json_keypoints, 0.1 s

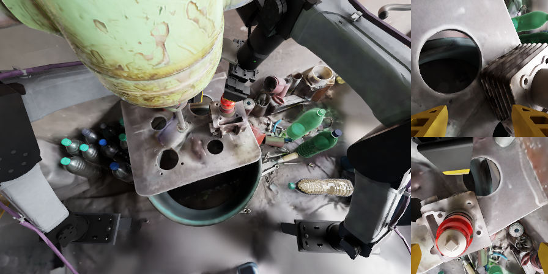R 388 -58 194, 15 35 -93, 98 -14 11, 93. L 392 54 84, 18 -60 -78, -23 -80 56, 51. Camera 47 -7 590, 39 3 -92, 3 -100 -2
{"right": {"points": [369.6, -99.3, 304.8, 332.2, -49.8, 187.6, 443.4, -65.4, 200.0]}, "left": {"points": [370.3, 125.9, 177.2, 384.4, 25.8, 103.5, 400.4, 82.2, 63.9]}}

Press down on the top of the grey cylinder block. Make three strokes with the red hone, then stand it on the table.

{"right": {"points": [365.0, -100.3, 302.0, 310.6, -61.3, 187.5, 423.5, -65.5, 188.2]}, "left": {"points": [377.3, 118.0, 183.2, 391.0, 14.3, 114.8, 408.5, 67.4, 73.3]}}
